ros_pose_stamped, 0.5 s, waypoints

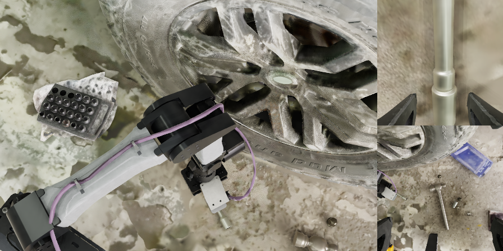R 277 -274 627, 46 1 -89, 1 -100 0, 90. L 312 72 19, -4 -8 -100, -87 50 -1, 45. Camera 68 -33 1138, 30 19 -93, 54 -84 0
right_pose: {position: {x: 0.2773, y: -0.2745, z: 0.6273}, orientation: {x: -0.971, y: -0.006, z: -0.237, w: 0.002}}
right_gripper: {position: 0.0896}
left_pose: {position: {x: 0.3124, y: 0.0717, z: 0.0190}, orientation: {x: 0.502, y: -0.864, z: 0.024, w: 0.035}}
left_gripper: {position: 0.0454}

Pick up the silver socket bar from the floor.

right_pose: {position: {x: 0.2987, y: -0.2483, z: 0.6021}, orientation: {x: -0.958, y: -0.089, z: -0.267, w: 0.060}}
right_gripper: {position: 0.0554}
left_pose: {position: {x: 0.3114, y: 0.0710, z: 0.0146}, orientation: {x: 0.507, y: -0.861, z: 0.028, w: 0.034}}
left_gripper: {position: 0.0000}
